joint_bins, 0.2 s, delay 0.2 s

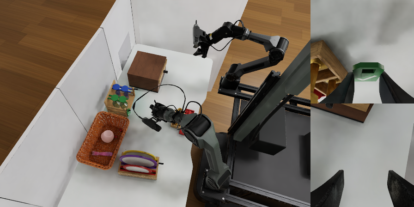R joints -15 55 -45 5 53 -32, 242 -347 242, 51 -5 -86, 24 -95 19, 48. L joints -31 118 -74 -30 44 -80, 317 28 68, -4 -42 -90, 95 -30 9, 29. Camera 206 568 1107, 15 -50 -85, -96 -29 0

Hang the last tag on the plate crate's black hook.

128 128 128 128 128 128 123 127 117 141 144 126 130 0
